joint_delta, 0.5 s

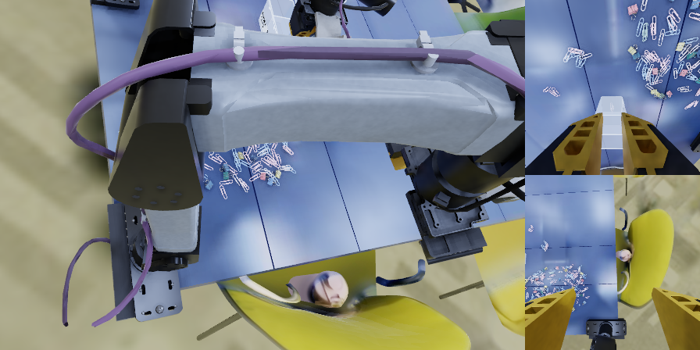R joints -13 77 96 -83 -6 -11, 276 -353 304, 46 1 -89, 0 -100 -2, 93. L joints -34 122 111 -79 -1 60, 342 80 119, 1 1 -100, -100 7 -1, 19. Camera -91 -434 626, 43 34 -84, 90 -22 38

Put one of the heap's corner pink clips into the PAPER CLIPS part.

L415514518515535361500
